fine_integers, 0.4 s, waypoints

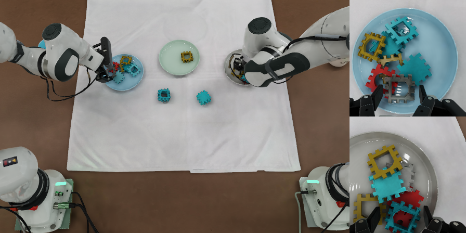R 471 -289 24, 6 -17 -98, -41 -90 13, 72. L 495 327 30, 11 -27 -96, -99 -14 -8, 63. Camera -86 26 1031, 34 1 -94, -1 -100 -2
47142,-28942,2444,29204,-6258,1442,7204,49473,32724,2982,22438,-19675,4003,6300

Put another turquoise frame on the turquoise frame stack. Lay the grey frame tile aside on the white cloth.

46699,-28814,3675,29272,-6207,1261,2957,49745,32500,3663,22381,-19725,3998,3028
